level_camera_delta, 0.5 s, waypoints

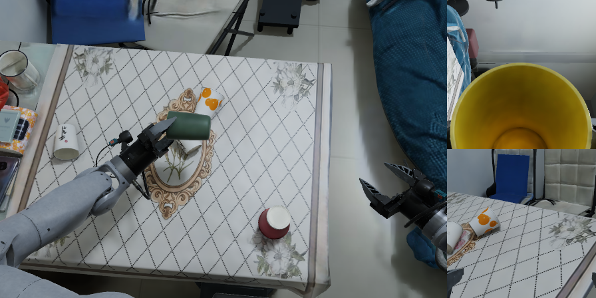R 351 845 247, -54 37 76, 84 19 51, 81. L -117 885 380, 74 0 67, 0 -100 0, 69. Camera 1095, 0 94 34, 100 0 0

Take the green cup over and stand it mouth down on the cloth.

R303509572488494567500 L500500500500500500489
